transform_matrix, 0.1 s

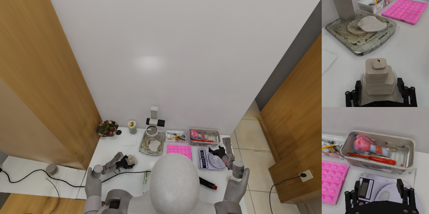R 465 -311 165, 78 25 -57, 29 -96 -2, 71. L 369 299 29, 56 -68 -47, -77 -63 0, 71. Camera -102 51 1223, 66 4 -75, 9 -100 2
right matrix: 0.552 0.290 0.782 0.465 0.146 -0.957 0.251 -0.311 0.821 -0.025 -0.571 0.165; gripper: 0.071
left matrix: 0.300 -0.773 0.559 0.369 -0.363 -0.635 -0.682 0.299 0.882 0.001 -0.471 0.029; gripper: 0.071

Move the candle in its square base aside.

left matrix: 0.300 -0.773 0.559 0.370 -0.363 -0.634 -0.683 0.298 0.882 0.002 -0.471 0.023; gripper: 0.051
